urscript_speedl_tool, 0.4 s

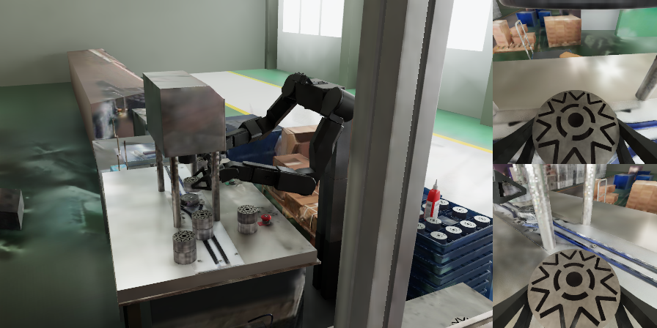R -215 720 1990, -49 26 -83, -86 1 51, 75. L -218 685 1651, -94 26 -22, -22 1 98, 74. Camera 780, 0 34 94, 100 0 0

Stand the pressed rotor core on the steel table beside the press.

speedl(in_tool([-0.035, 0.000, 0.008, 0.00, 0.00, 0.00]), a=5) # right
rq_move(169) # right
speedl(in_tool([-0.028, 0.003, 0.040, 0.00, 0.00, 0.00]), a=5) # left
rq_move(169) # left
